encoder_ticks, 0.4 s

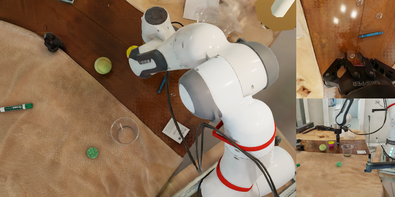R joints -12 25 2 -130 -2 155 -28, 522 -88 15, -1 0 -100, -35 94 0, 50. Camera 88 259 1393, 23 -16 -96, -59 -80 0
1911,2337,2073,567,2024,3817,1727,50

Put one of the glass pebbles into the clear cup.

1912,2349,2071,575,2022,3823,1729,0
